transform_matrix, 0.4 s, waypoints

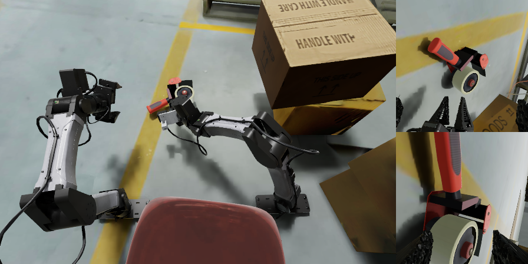R 405 108 121, 74 44 -51, 48 20 85, 52. L 344 299 263, 64 -24 -73, 70 -21 68, 94. Camera -120 11 881, 46 0 -89, -3 -100 -1
right matrix: -0.479 0.480 0.735 0.405 0.876 0.198 0.440 0.108 0.065 0.855 -0.515 0.121; gripper: 0.052
left matrix: 0.316 0.700 0.641 0.344 0.948 -0.207 -0.242 0.299 -0.037 0.684 -0.729 0.263; gripper: 0.094

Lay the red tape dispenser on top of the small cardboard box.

right matrix: -0.512 0.415 0.753 0.407 0.859 0.256 0.443 0.127 -0.009 0.873 -0.487 0.102
left matrix: 0.310 0.702 0.641 0.345 0.950 -0.205 -0.235 0.299 -0.034 0.682 -0.730 0.262
